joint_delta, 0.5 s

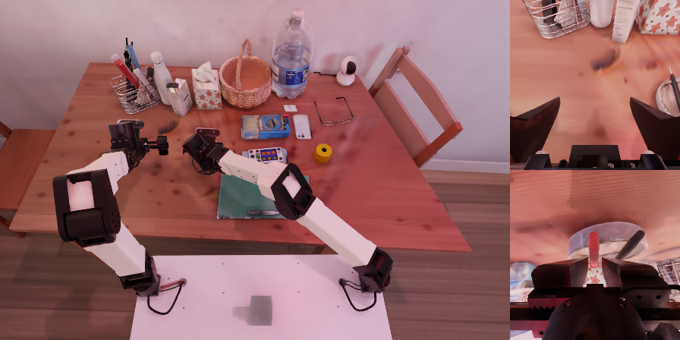R joints 54 160 143 -29 35 43, 466 168 30, 77 9 -63, -2 99 13, 18. L joints 10 90 50 1 7 6, 427 360 106, 74 1 -68, 2 -100 0, 86. Camera -165 32 923, 51 -2 -86, -1 -100 2

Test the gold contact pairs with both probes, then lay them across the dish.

R501444485456500501522 L500500500500500500501
